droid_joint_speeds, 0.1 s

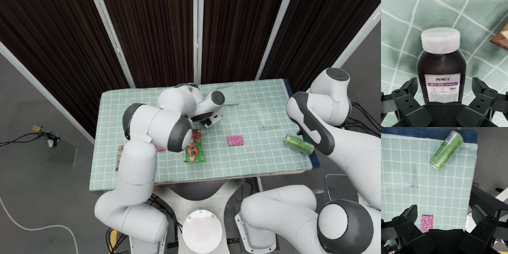R joints 9 -34 -35 -148 -21 117 28, 338 -433 283, 0 0 -100, -100 -10 0, 85. L joints -26 36 -4 -112 44 151 37, 563 -46 24, 28 18 -94, -51 86 1, 85. Camera -102 48 1158, 47 -2 -88, -7 -100 -1

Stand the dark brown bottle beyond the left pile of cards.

[0.00, 0.00, 0.00, 0.00, 0.00, 0.00, 0.00, 0.00, 0.00, -0.02, 0.00, -0.02, 0.01, 0.00, 0.00, 0.01]
